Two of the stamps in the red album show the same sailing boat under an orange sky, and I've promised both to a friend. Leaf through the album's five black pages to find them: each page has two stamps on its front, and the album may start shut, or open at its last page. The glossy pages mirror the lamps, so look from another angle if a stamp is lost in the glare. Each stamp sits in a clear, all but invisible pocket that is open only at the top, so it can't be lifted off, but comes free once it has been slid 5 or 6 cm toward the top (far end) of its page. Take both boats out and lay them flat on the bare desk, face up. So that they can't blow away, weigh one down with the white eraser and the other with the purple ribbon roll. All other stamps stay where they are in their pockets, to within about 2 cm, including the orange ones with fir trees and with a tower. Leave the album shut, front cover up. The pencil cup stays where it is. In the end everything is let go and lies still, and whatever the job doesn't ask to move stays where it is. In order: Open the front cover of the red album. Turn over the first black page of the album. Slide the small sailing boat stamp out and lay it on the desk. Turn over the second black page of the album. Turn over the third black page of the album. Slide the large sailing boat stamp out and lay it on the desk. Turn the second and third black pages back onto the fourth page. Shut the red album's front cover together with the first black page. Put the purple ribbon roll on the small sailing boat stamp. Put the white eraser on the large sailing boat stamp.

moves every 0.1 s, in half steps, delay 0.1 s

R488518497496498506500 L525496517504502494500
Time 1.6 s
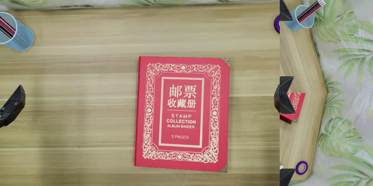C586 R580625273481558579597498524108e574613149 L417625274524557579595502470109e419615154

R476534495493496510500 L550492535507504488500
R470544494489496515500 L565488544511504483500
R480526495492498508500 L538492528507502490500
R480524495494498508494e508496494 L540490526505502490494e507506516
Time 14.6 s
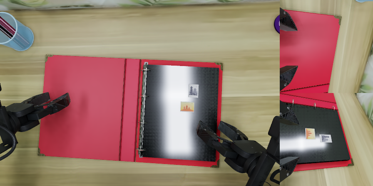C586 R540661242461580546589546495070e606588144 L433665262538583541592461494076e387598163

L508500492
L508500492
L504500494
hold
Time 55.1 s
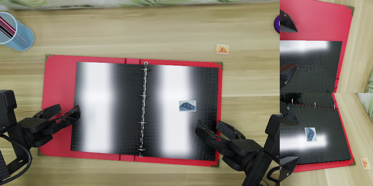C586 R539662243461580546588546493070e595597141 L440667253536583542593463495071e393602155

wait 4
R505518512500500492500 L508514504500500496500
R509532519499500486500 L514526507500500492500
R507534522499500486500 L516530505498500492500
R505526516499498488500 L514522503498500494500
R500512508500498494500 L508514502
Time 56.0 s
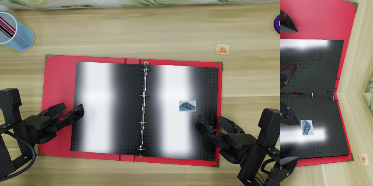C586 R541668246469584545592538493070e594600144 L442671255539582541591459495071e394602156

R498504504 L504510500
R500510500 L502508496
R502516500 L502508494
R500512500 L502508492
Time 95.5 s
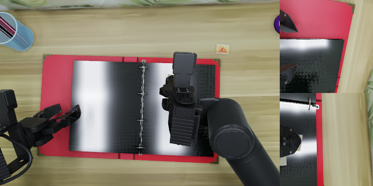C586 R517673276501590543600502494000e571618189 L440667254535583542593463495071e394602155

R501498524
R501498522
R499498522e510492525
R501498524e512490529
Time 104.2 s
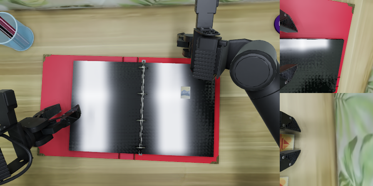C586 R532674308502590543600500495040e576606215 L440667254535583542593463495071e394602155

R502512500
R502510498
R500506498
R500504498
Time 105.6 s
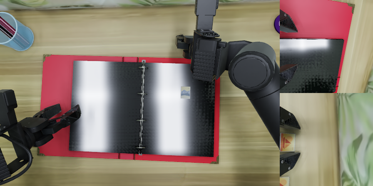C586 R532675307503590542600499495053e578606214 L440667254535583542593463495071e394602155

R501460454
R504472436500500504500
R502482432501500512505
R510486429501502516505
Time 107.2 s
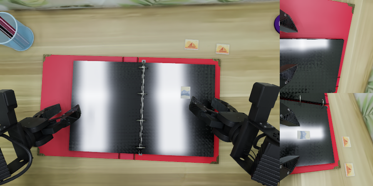C586 R537664256468583545592538496066e604598161 L440667254535583542593463495071e394602155

R506500468500500508500e501482456
R506502464500500506500e499482456
R506504470500502506500
R503502476
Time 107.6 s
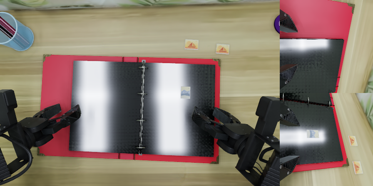C586 R538664249463581546590543496066e605594153 L440667254535583542593463495071e394602155

R505502482498500504500
R501498486
R503498488500500502500
R501498486500500504500
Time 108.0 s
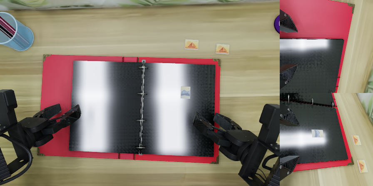C586 R538664246461580545589545496066e606592150 L440667254535583542593463495071e394602155

R503500488
R504500492
hold
hold
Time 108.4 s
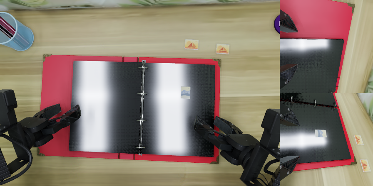C586 R538664245461580545589546495066e605592149 L440667254535583542593463495071e395603155

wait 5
R483514521500500504500 L512510499501500510507
R468526540500500508500 L520518499501500520507
R463526546502500508500 L534518496501500518506
R478514527 L522508499501500510500
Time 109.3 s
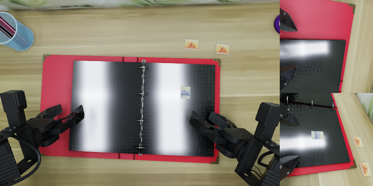C586 R533668251458578546587549496066e603596152 L442670253525587543597474496076e398605156

R490506509 L524512499501500514508
R498506500 L524518501501500522508
R498506500 L536516498501500516506
R498506498 L520516501502500508500
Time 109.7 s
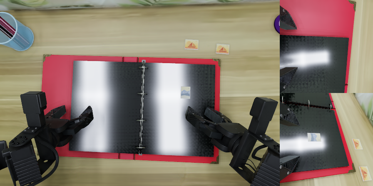C586 R533669251457578546587550496066e602598153 L446674253513589543599487497083e402608156

R500506498 L508518502
R500506496 L502518498
R500506496 L500512496
R500508494 L500506496
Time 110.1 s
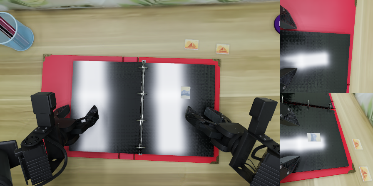C586 R533669252457578546587550496066e602598153 L447676254513589544599487497083e403609157

R500510492 L502506498
R499512490 L506506498
R501514488 L510504497
R501514488 L512502497
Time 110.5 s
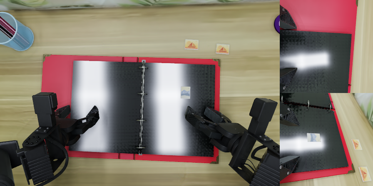C586 R533669252457577547586550497067e602598153 L447677253513589544599487497084e404610156

R501514488 L514500497
R501514488 L512500497
R501514488 L508500498
R501514488 L508500498
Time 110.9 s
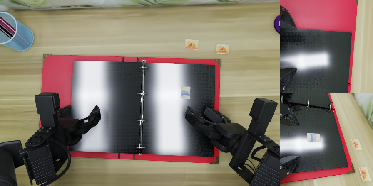C586 R533669252457577547586550497067e602597153 L448677253512589544599488497084e404610157

R501514488 L508500498
R501514488 L508500498
R501514488 L506500498
R501514488 L506500498
R501514488 L506500498
R501514488 L506500498
R501514488 L506500498
R501514488 L504498498498502492500
R501514488 L502494498499502486500
R501514486 L500490500499500482500
R499514486 L500490498499500482500
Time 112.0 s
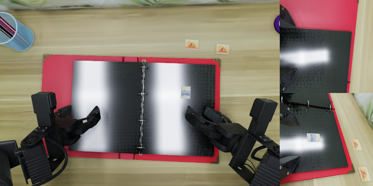C586 R533669252457577547586550497067e602597153 L448675253521588543598479496086e402608156

R499514486 L498488498499500482500
R499514486 L498488498499500480500
R499514486 L498488498499500480500
R499514486 L496486498499500480500
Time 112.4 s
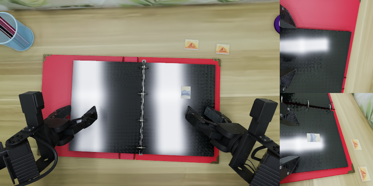C586 R533669252457577548586550497067e602597153 L448673253531585543594467496086e399606155

R499514486 L496484498499500480500
R499514486 L496486498499498480500
R499514486 L496484498499498480500
R499514486 L496482498499500480500
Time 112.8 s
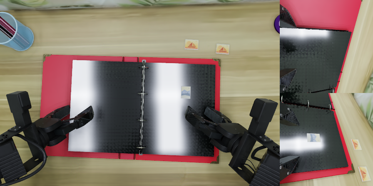C586 R533669252457577548586550497067e602597153 L448670253543580543589454497086e396604154

R499514486 L494482498499500478500
R499514486 L494480498499500476500
R499514486 L492478498498500474500
R499514486 L492474498498500472500
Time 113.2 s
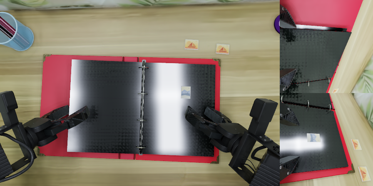C586 R533669252457577548586550497067e602597153 L448665253559569542577436497086e393601153

R499514486 L488470499498500470500
R499514486 L484470501498498470500
R499514486 L484468503498498474500e494496504
R499514486 L490468503499498476500
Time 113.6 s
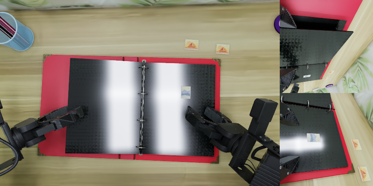C586 R533669252457577548586550497067e602597153 L448657252573554541561421497085e392600154

R499514486 L490480507499498486500
R499514486 L490496505
R499514486 L490500505
R499514486 L490502505
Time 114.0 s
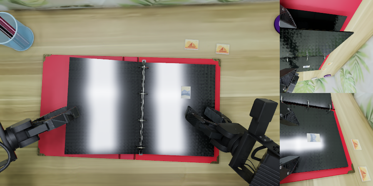C586 R533669252457577548586550497067e602597153 L448655253576551541557418498085e391600154

R499514486 L490502505
R499514486 L490502505
R499514486 L492500502
R499514486 L496502502
R499514486 L498502500
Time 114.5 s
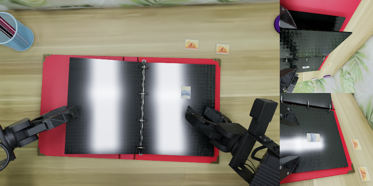C586 R533669252457577548586550497067e602597153 L447656253575552541558418498085e391600154

R499514486
R499514486
R499514486
R498472498494500502500 L520462499
R497430512494498504500 L540426498
R493402549503498512500 L554408497502502502495
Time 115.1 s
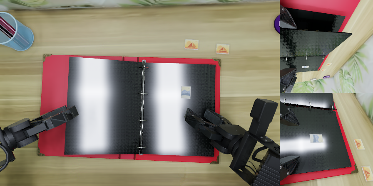C586 R531661252454577544585553495067e604597156 L452647253574553541558419499085e391599154

R492402569505500518500 L556418495502502508495
R492408573503500518500 L562424494503502512493
R494408574503500518500 L566430494503502512495
R492408575505500520500e504508562 L574436492503502510494
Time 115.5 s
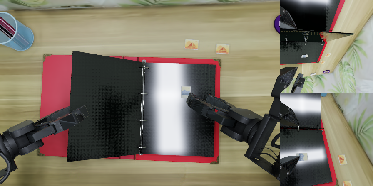C586 R529645263444570545577564496067e606597165 L462634253570558542564423499079e390599154

R490408573503502520500e502508562 L578438491503502510500
R469430552503502512500 L576448491502504508494
R448452531 L570458492502504506500
R433462512 L560466494
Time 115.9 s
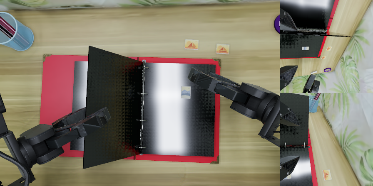C586 R524631274440565546572570496067e605599176 L475625252565563542570428499074e390600160

R430462510 L562470494500504502500
R428464510 L562474496
R424462509 L568472494502502502500
R424462509 L566478494
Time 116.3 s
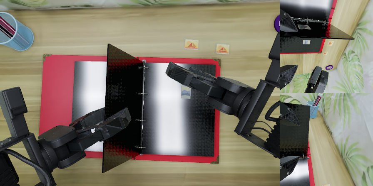C586 R511625276440565546572570496067e599604184 L486620252563565542572431499073e393605167

R424462509 L568480494
R426462508 L564486496
R452474505 L572490496
R480488501 L578492495
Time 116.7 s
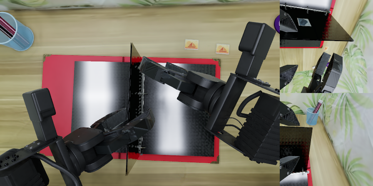C586 R498619277439564546571570497067e592609191 L498618251563565542572431498073e401611173

L556494495
R512504499 L496484496
R526508498 L448478503
R528510498 L440478508
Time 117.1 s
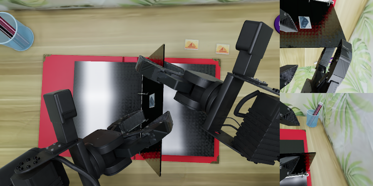C586 R501620277439564547571570497067e593608190 L498615250565564541571430498073e401611174

R542518493 L440480506e441462491
R557526489 L436476502e439456486
R559532488 L440480506
R555538485 L448498505
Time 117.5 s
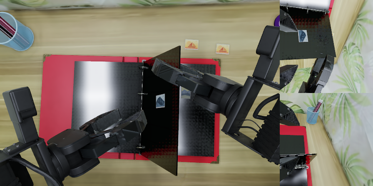C586 R511624275438563547571571498067e600604183 L487612251565564542571429497073e392604172

R557544481 L450516503500500506500
R561548478 L446526503500500508500
R557550475 L452532501500500508500
R552554471 L452542501499498510500
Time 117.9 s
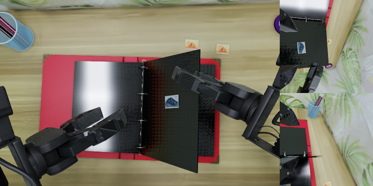C586 R520630272438563547571571498067e604600175 L479616251562566542574432497073e387600168

R552558469 L454546501499498510500
R548560469 L454546501500500508500
R544564469 L452546501500500508500
R540564470 L452546501499500510500
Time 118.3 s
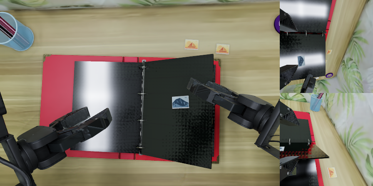C586 R530643266439564547571570498067e606597165 L469626252558570542578438496073e386597162

R525540478 L472528502498500506500
R523540479e490502473 L470530502500500506500
R527550474e488502467 L458542501500500508500
R532556470 L454544501498498508500
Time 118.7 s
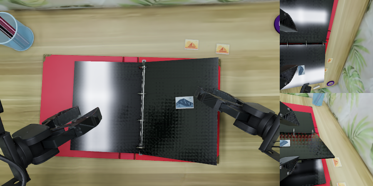C586 R535650263439564547571570498067e606596159 L463632252554573542581442496073e386596160

R522556473 L454546501498498508500
R517560475 L450550501501500510500
R509554477 L456542501498498508500
R515534479 L464546502498498508500
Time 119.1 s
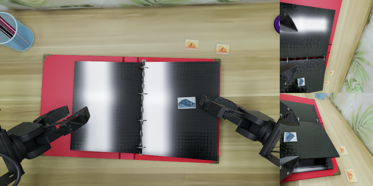C586 R539662258439564547571570497067e604596154 L452642253548576542585448497073e386596156

R521520483 L466558502501500510500
R523514487 L472552500499500510500
R509506481497500490500 L474552500499500510500
R496500474499500482500 L472560502501500512500
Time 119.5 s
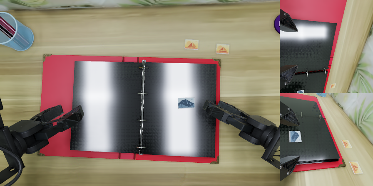C586 R543664255441566546573568496067e604595152 L446652253543580543589454497073e388597155

R488494475499500484500 L478552501498500508500
R489498477499500486500 L482546499498500506500
R491496483499500488500 L480540501500500508500
R489498483499500490500 L484536499500500506500
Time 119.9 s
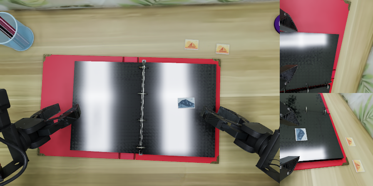C586 R541663251449573546581558497067e603594148 L441662254537582543592461496073e389598155

R491498485500500492500e487506487 L490530499498500504500
R493500486498500494500 L492526498
R496498492 L494516500500500502500
R495498490500500494500 L498506500
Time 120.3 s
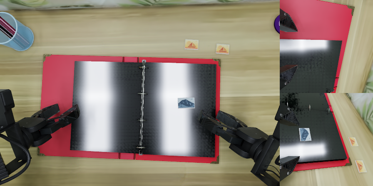C586 R540663249453575546584555496067e602594147 L439667254535583543593463497073e389598155

R493498488499500490500
R491498485500500492500
R491498487500500492500
R493500486500500492500
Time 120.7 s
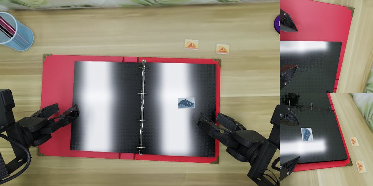C586 R539662246458578546587549496067e601594146 L439667254535583543593463497073e389598155

R491498487500500492500
R493500490
R494500496
hold
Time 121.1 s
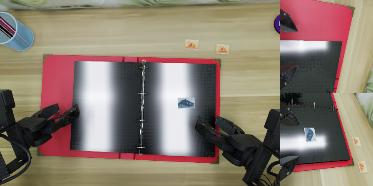C586 R538662245460580545589546496067e601595146 L439667254535583543593463497073e389598157

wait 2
R500506526500500494509 L485506523490506509500
R499512552499500490509 L471510544483514515500
R494512568501500488513 L456506569483516519500
R494512570501500488509 L456508569483516519500
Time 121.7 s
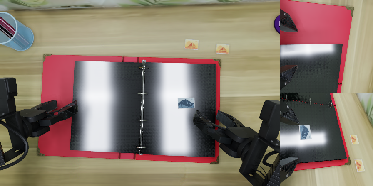C586 R539665254467583545592539495078e599601156 L434669261530591529595471492073e386598174

R492512569499498488511 L458508567483516519505
R494512570499498488508 L458508567481516519505
R494510572501500488511 L459512557481514519506e501464624
R494510568501500488508 L463514548481510521500e507462610
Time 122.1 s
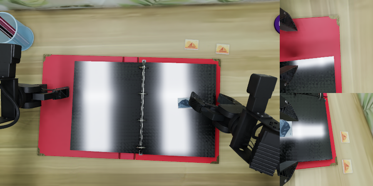C586 R538668267475586544595530495090e596607169 L427673271520597513597482485077e386595196

R495506542502500492506 L472508528489506515500
R494506538502500494508 L481512515491504513500
R496510538500500492507 L476522503489502515500
R497508542500498492505 L482524501489502513500e506480540
